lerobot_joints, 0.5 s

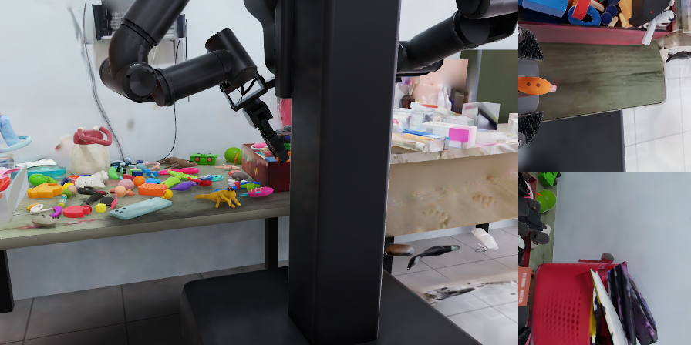R joints 72 -6 -7 -149 -9 -2 5, 265 -231 287, 95 13 -28, 13 -99 -1, 82. L joints 4 39 -66 -145 -44 66 -60, 116 -6 120, -5 -49 -87, -100 8 1, 17. Camera -1040 453 405, 91 -31 -26, -32 -95 0
{"right_j1.pos": 72.2, "right_j2.pos": -6.5, "right_j3.pos": -7.1, "right_j4.pos": -149.1, "right_j5.pos": -8.6, "right_j6.pos": -1.8, "right_j7.pos": 5.3, "right_grip.pos": 100, "left_j1.pos": 3.7, "left_j2.pos": 39.3, "left_j3.pos": -65.6, "left_j4.pos": -144.9, "left_j5.pos": -44.2, "left_j6.pos": 66.1, "left_j7.pos": -60.3, "left_grip.pos": 21}

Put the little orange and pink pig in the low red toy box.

{"right_j1.pos": 72.2, "right_j2.pos": -6.5, "right_j3.pos": -7.1, "right_j4.pos": -149.1, "right_j5.pos": -8.6, "right_j6.pos": -1.8, "right_j7.pos": 5.3, "right_grip.pos": 100, "left_j1.pos": -9.5, "left_j2.pos": 33.5, "left_j3.pos": -62.3, "left_j4.pos": -140.1, "left_j5.pos": -40.6, "left_j6.pos": 72.2, "left_j7.pos": -72.3, "left_grip.pos": 4}
